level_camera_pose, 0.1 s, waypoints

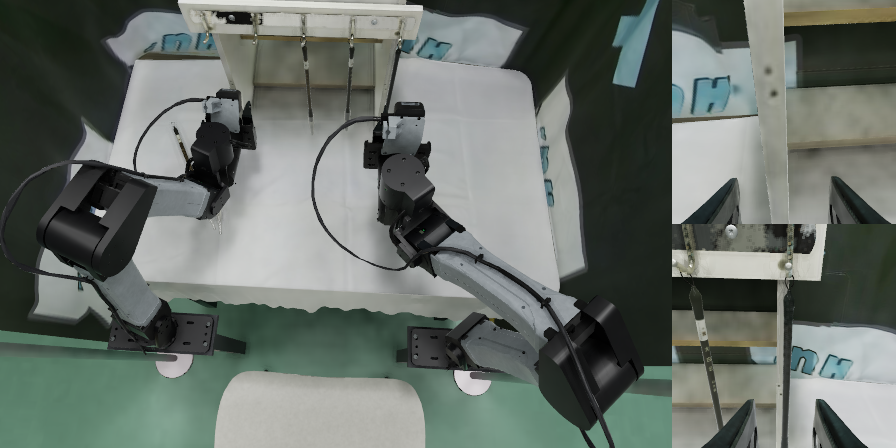R 102 597 399, 4 7 100, 100 -3 -4, 29. L -205 751 519, 6 20 98, 100 3 -6, 45. Camera 871, 1 95 32, 100 -1 0
R526649350504507600600497496029 L449688380506520598600503494045

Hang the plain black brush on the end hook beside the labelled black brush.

R527651347505510599600497495030 L448684375504517599600501496046
